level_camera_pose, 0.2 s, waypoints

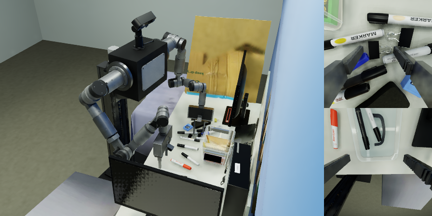R 6 1106 1143, 1 100 0, -34 0 -94, 91. L 238 1254 1551, -7 96 -27, -97 0 25, 52. Base. Camera 1285, 0 56 83, 100 0 0
R502776536501600500466500406091 L560814638493596473403500525052 B500500500

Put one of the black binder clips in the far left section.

R502776536501600500466500406092 L559815638493596473403500525052
